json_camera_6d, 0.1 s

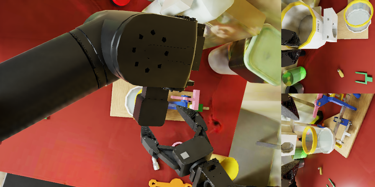R 43 43 741, -48 -66 57, -88 34 -34, 92. L -28 -121 648, -33 -24 91, -93 -8 -36, 4. Camera 868, 37 -1 -93
{"right": {"position": [0.043, 0.043, 0.741], "rotation": [-0.032, 0.667, 0.744, -0.877, 0.339, -0.342], "gripper": 0.092}, "left": {"position": [-0.028, -0.121, 0.648], "rotation": [-0.163, 0.966, 0.200, -0.930, -0.084, -0.357], "gripper": 0.004}}

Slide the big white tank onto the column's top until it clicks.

{"right": {"position": [0.043, 0.043, 0.741], "rotation": [-0.033, 0.667, 0.745, -0.876, 0.339, -0.343], "gripper": 0.092}, "left": {"position": [-0.024, -0.120, 0.649], "rotation": [-0.163, 0.966, 0.199, -0.932, -0.084, -0.353], "gripper": 0.000}}
